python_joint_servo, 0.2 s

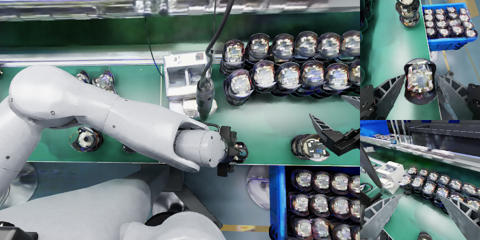R joints -5 42 -4 -99 60 10 63, 243 -505 271, 70 38 -61, 48 -88 -1, 82. L joints 17 -112 21 -84 -93 42 20, 139 -331 59, -4 -50 -87, -100 9 0, 65. Camera 155 -203 749, 13 6 -99, 1 -100 -6
right.servo_j([-0.096, 0.731, -0.069, -1.721, 1.049, 0.174, 1.096])
right.gripper.move(0.082)
left.servo_j([0.301, -1.949, 0.360, -1.473, -1.627, 0.738, 0.355])
left.gripper.move(0.065)

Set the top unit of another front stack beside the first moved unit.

left.servo_j([0.298, -1.958, 0.373, -1.460, -1.631, 0.732, 0.349])
left.gripper.move(0.083)
